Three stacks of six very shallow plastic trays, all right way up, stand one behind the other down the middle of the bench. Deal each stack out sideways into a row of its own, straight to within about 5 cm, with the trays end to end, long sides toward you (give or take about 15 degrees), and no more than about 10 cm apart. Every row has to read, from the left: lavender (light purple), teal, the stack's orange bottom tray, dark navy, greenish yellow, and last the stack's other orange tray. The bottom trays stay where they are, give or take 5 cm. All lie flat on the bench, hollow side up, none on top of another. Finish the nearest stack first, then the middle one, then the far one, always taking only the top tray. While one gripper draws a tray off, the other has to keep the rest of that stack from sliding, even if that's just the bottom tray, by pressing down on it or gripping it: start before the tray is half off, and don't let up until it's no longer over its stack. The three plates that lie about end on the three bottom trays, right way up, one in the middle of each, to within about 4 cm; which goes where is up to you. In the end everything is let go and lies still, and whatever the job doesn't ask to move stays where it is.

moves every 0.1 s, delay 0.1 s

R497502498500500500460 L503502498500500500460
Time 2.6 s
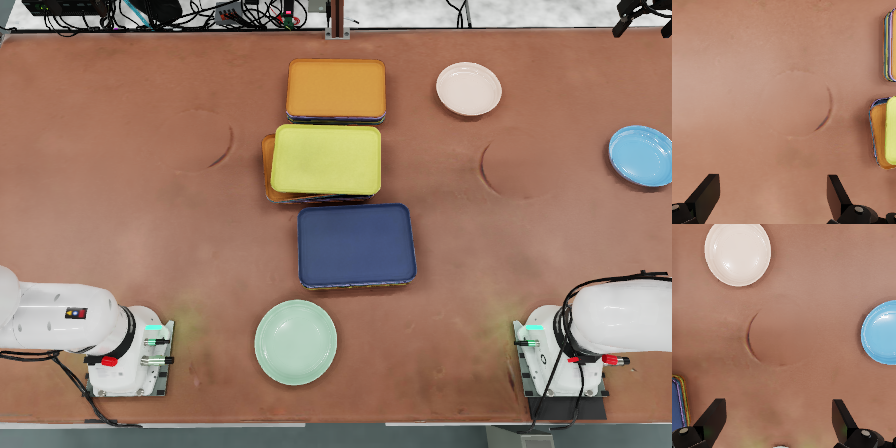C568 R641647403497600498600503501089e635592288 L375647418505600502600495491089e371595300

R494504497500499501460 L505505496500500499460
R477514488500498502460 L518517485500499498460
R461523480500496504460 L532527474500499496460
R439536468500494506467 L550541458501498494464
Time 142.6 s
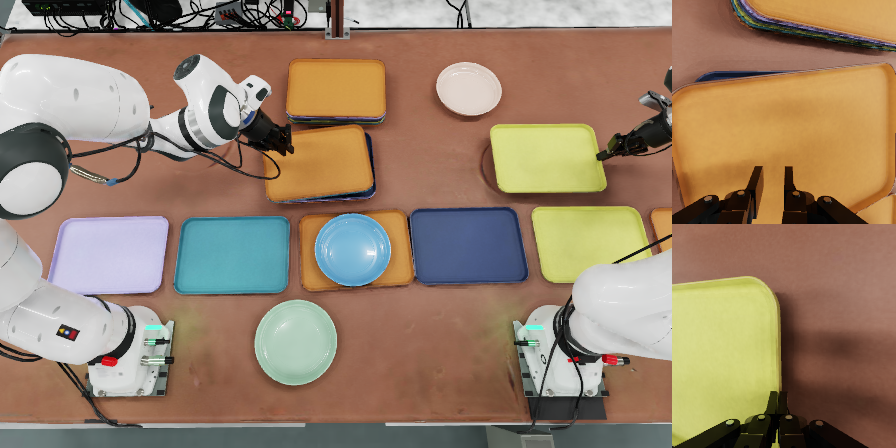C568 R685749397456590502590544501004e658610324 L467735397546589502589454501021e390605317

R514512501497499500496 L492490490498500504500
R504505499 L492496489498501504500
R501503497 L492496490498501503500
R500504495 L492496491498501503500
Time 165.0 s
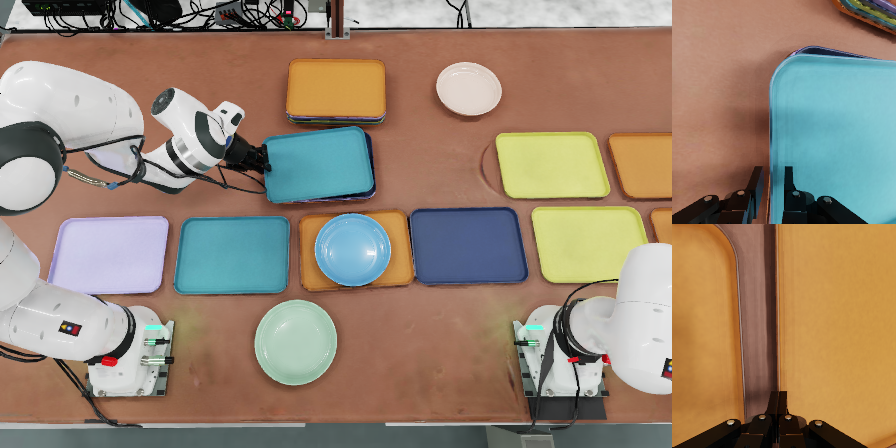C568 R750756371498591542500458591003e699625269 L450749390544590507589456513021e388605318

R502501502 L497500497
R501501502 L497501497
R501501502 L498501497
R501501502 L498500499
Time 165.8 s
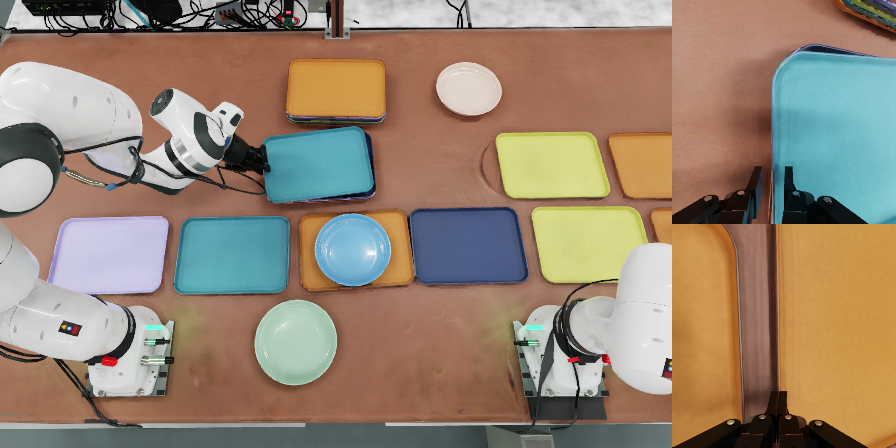C568 R751757371499590544498456590003e699626269 L449749389543590507589456513021e388604317

hold
hold
hold
hold
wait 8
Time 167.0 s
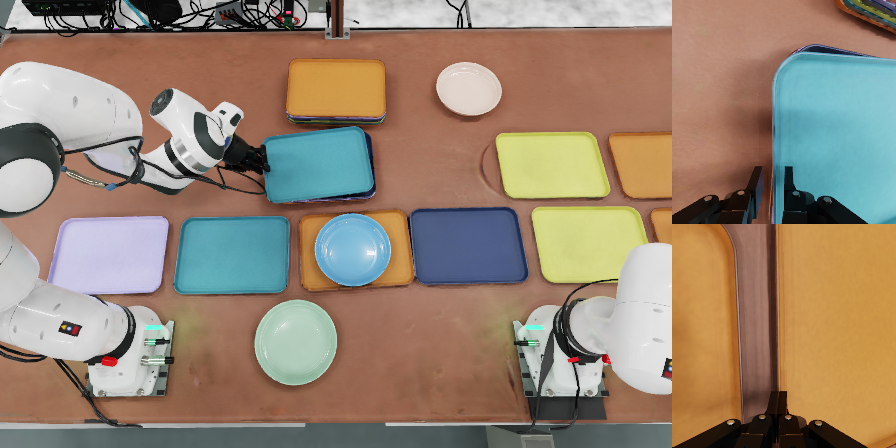C568 R751757371499590544499456590003e699626269 L449750389543590507589456513021e388604317

hold
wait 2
R499499499500500500514
R499499499500500500514
R499499499500500500513
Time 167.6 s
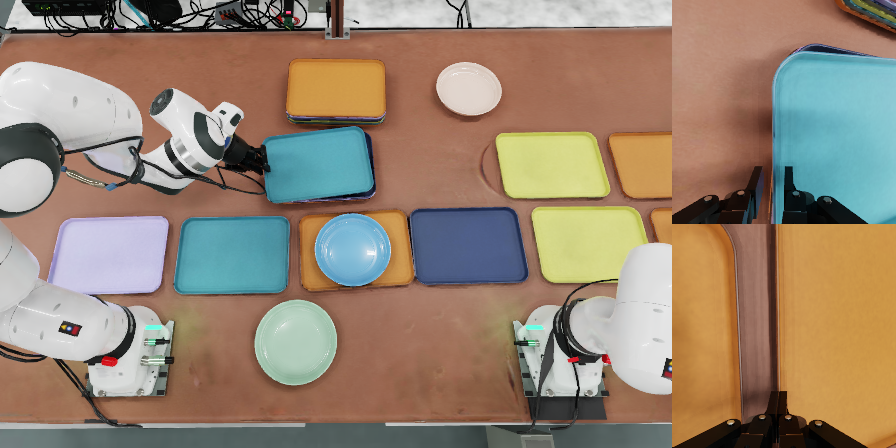C568 R751756371499590544499456590009e699626269 L449750389543590507589456513021e388604317

hold
R499497496
R499494494
R499483488
R500473482
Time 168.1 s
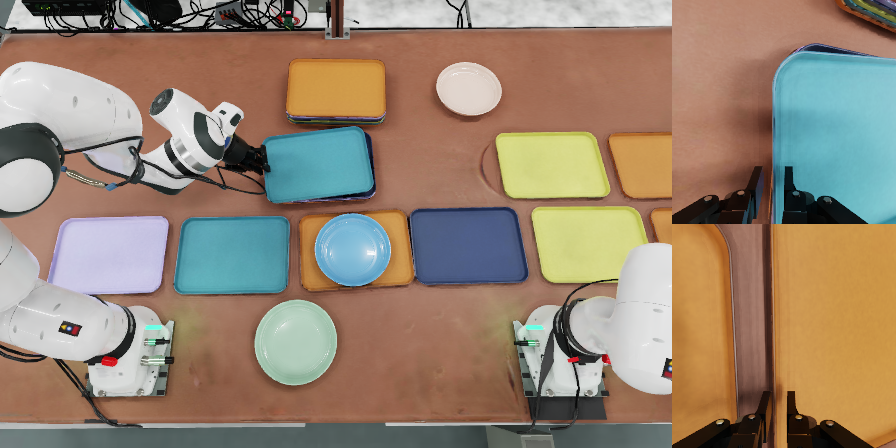C568 R751755372499589545499455589016e699625268 L449750389543590507589456513021e388604317

R496473483498500500505
R491478485497500501505
R475485507496499501505
R462490529496499501500
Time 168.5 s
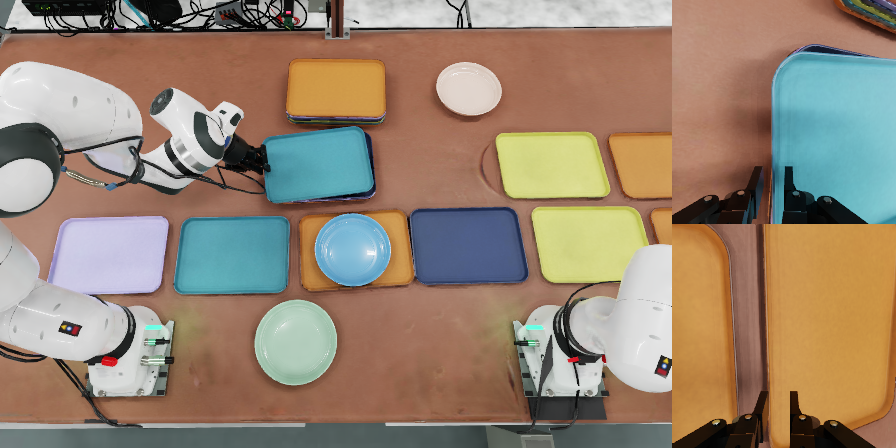C568 R752748371500589546499454589021e696622266 L449749389543590507589456513021e388604317

R445492553496500501500
R436490569497501500500
R431489575497502499500
R431489572496502498500
